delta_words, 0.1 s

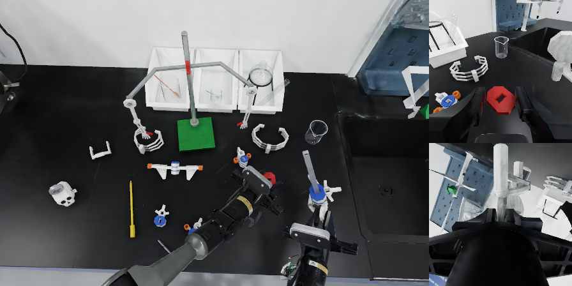R 268 689 167, 42 20 89, -85 42 31, 8. L 156 744 282, 64 36 67, 72 0 -69, 40. Camera 839, 0 88 47, 100 0 0

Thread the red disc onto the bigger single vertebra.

R right 0 tipaway 0 close 8 L left 14 up 79 near 20 tipaway 1 cw 1 tipright 3 close 40
